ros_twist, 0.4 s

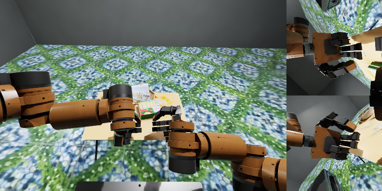R 556 -72 95, 30 94 -19, 6 17 98, 25, tips -97 -80 143, -87 -102 146, -63 -118 143, -37 -90 43, -19 -109 34. L 549 5 92, 38 -91 -17, -10 14 -98, 7, tips -96 83 139, -79 90 136, -53 102 132, -37 90 42, -18 109 34. Base. Camera 94 -3 679, 76 -1 -65, 0 -100 2

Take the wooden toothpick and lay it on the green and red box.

right_twist: {linear: {x: -0.002, y: 0.029, z: -0.001}, angular: {x: 0.00, y: 0.01, z: 0.00}}
right_gripper: {position: 0.024}
right_thumb: {thumb_x: 0.000, thumb_y: 0.000, thumb_z: 0.000}
right_index: {index_x: 0.000, index_y: 0.000, index_z: 0.000}
right_middle: {middle_x: 0.000, middle_y: 0.000, middle_z: 0.000}
right_ring: {ring_x: 0.000, ring_y: 0.000, ring_z: 0.000}
right_little: {little_x: 0.000, little_y: 0.000, little_z: 0.000}
left_twist: {linear: {x: 0.007, y: -0.001, z: 0.002}, angular: {x: 0.09, y: -0.09, z: -0.09}}
left_gripper: {position: 0.006}
left_thumb: {thumb_x: 0.000, thumb_y: 0.000, thumb_z: 0.000}
left_index: {index_x: 0.000, index_y: 0.000, index_z: 0.000}
left_middle: {middle_x: 0.000, middle_y: 0.000, middle_z: 0.000}
left_ring: {ring_x: 0.000, ring_y: 0.000, ring_z: 0.000}
left_little: {little_x: 0.000, little_y: 0.000, little_z: 0.000}
cmd_vel: {linear: {x: 0.000, y: 0.000}, angular: {z: 0.000}}
